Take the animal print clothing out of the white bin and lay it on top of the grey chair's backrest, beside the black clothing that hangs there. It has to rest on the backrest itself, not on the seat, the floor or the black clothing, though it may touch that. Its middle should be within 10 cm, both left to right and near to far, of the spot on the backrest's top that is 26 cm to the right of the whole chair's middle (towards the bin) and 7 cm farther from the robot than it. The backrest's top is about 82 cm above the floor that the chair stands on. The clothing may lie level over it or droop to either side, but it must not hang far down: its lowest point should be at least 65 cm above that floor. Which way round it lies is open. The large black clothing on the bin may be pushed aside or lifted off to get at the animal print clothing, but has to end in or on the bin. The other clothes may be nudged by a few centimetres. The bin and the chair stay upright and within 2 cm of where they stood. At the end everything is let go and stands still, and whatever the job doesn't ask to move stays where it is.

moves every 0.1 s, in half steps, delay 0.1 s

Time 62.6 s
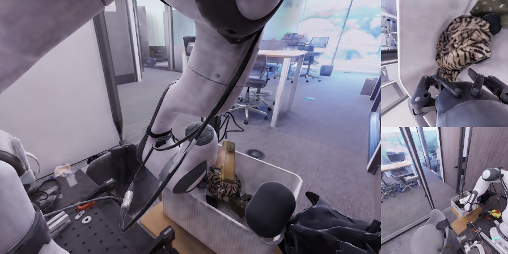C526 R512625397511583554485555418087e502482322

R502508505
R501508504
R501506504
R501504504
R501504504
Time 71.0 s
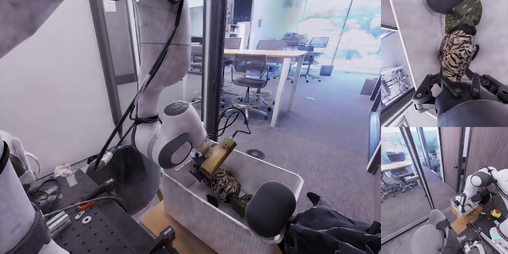C526 R520620397535588532434548442067e475472349

R498498493501498498460
R496500492500498500460
R496500492500498500460
R496502492500498500460
R496502492500498500460
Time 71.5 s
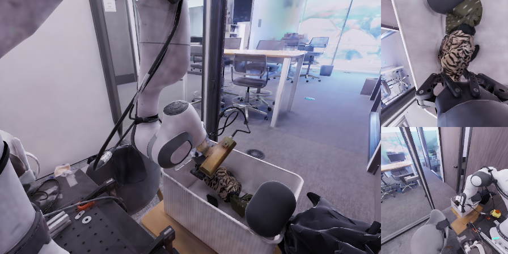C526 R520620397536588532435548442055e474471349

R496502492500498500460
R496502492
R496502492
R496502492
R496502492
R496502492
R496502492
R496502492
R496502492
R496502492
R496502492
R497502490
R497502490
R495496490
R495490490
R493484489
R494478487
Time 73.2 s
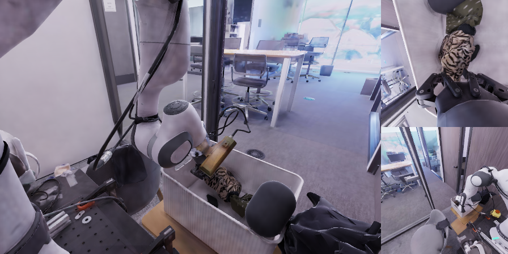C526 R520619397536588532435548442053e474471349

R492476487
R491474484497498501460
R488474481497498501460
R483476475497498503460
R477480469495498502460
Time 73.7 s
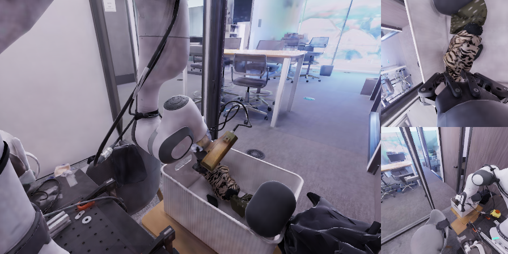C526 R521615399537586534435550443036e473468347

R475478468495498502467e479466488
R480472472495498502471
R483464477497498501472
R486460480499500502473
R488456481499500502474
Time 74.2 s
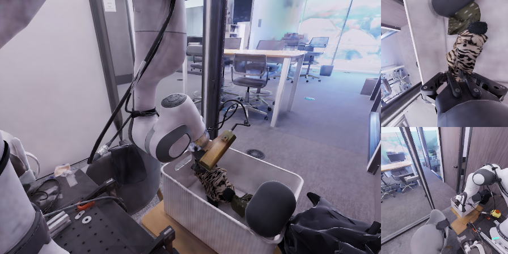C526 R519614396536587532436549441026e472466347

R490464480
R490470481
R491476484
R491480484
R493482485
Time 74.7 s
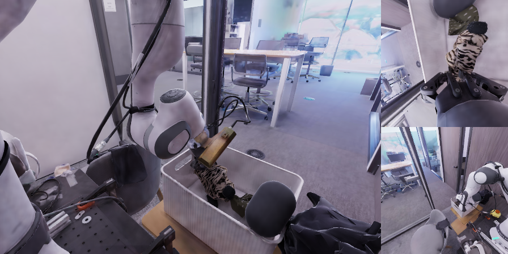C526 R519611396536587532436549441026e471463345

R493482485
R493480485
R492480487
R493482489
R493484491
R494488492
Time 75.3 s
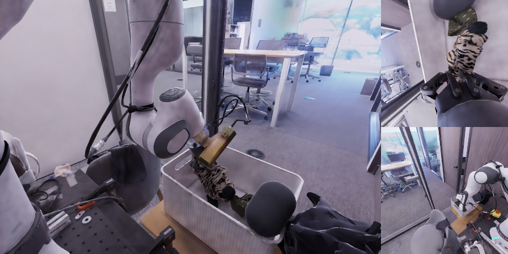C526 R518610395536588532436548441025e470462345

R494488492
R494488494
R494488494
R493468491502498501490
R489448488
R486430485503496499490
R483418481503494499490
R482414479503492499490
R481414476503492499490
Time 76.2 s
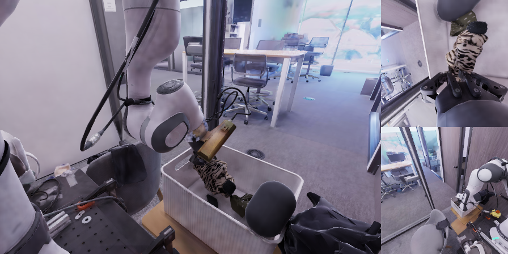C526 R518603395537587534437550441025e468457341

R482416474501492498490
R482416474501490498490
R485436478501492498490
R488456481499492497490
R491476484498494499490
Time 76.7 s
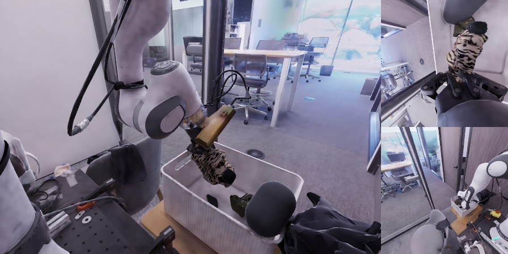C526 R516591393537586536438552441025e463448334

R494486487498494499490
R497490490
R499490491
R501490492
R501490492
R501490492
R501490492
R501490492
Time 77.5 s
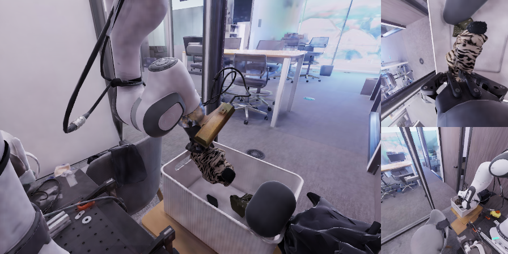C526 R515590392536586536439551440025e462446332

R500490494
R502490494
R501492496
R501496498
hold
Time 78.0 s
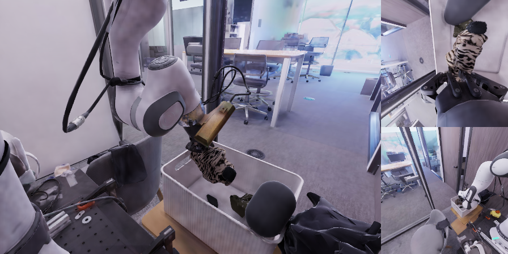C526 R515589391536586537440551439025e461445331

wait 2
R499468497503498497490
R497436497506496496490
R493398495509494493490
R490370492510494489490
R478358496512494489490
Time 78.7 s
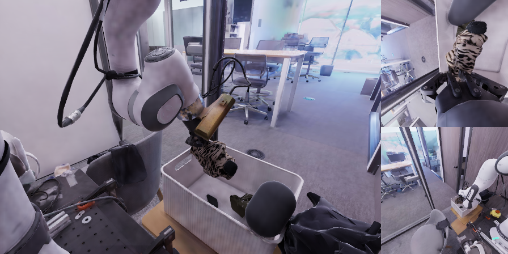C526 R515581392538584540443555439025e458441326

R464356504512494489490
R441388522512496491490
R425420537509496493490
R423452545508498494490
R421480555508498494490
